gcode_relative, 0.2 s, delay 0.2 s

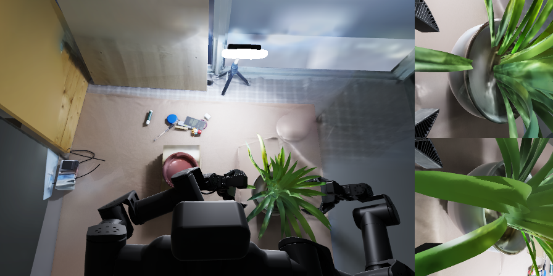R 279 -370 80, -1 73 -68, 100 1 0, 108. L 277 -165 83, 1 -72 -70, -100 0 -1, 108. Camera 44 -1 1245, 37 1 -93, 6 -100 1

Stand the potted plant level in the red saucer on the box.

T1 G91 G1 X0.0 Y0.0 Z0.0 A0.0 B0.0 C0.0 S108.0
T2 G91 G1 X0.0 Y-2.1 Z-0.7 A0.0 B0.0 C0.0 S107.9
